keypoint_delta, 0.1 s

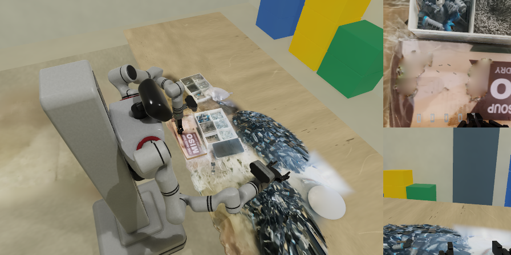R 399 929 552, 77 25 59, 61 -1 -79, 63. L -74 1078 888, 0 100 0, 37 0 -93, 5. Camera 1105, 0 76 65, 100 0 0

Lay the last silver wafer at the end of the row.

L500500499498499503502499495
